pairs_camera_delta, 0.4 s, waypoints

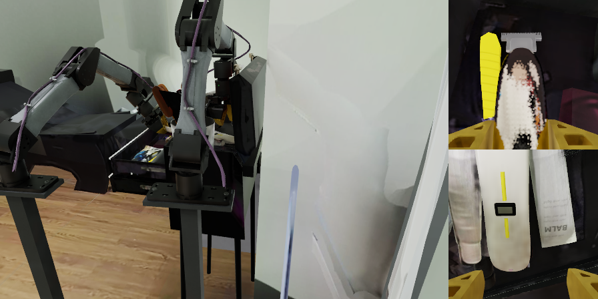R 6 -99 1022, 6 93 36, 58 -32 74, 55. L -240 -83 1239, 64 71 30, -2 41 -91, 32. Camera 409, 0 -91 -41

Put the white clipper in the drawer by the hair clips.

R: position x=-1 y=+6 z=-7 rotation rx=-2.7 ry=-0.4 rz=+0.4 grip=-1 | L: position x=+1 y=-14 z=-10 rotation rx=-1.5 ry=+2.1 rz=-2.7 grip=-32
